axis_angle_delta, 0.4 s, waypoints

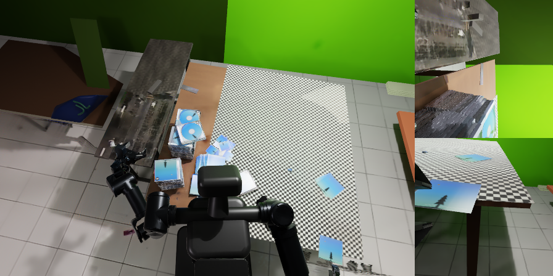R -200 -588 31, 80 -29 -52, -53 4 -85, 41. L 464 429 183, 88 -38 -27, -39 -92 1, 107. Camera -170 34 1365, 49 0 -87, -2 -100 -1

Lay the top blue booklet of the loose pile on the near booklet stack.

right position: 1.8 -0.8 -1.7; rotation: 0.51 -0.56 -0.65 9.3; gripper: 4.2
